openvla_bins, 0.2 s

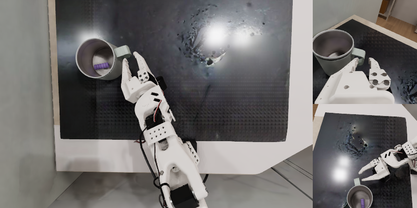R -52 -96 447, -36 -83 42, 84 -48 -24, 21. Camera 544, -6 8 -100

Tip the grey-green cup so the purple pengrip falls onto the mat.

131 128 134 126 95 143 44
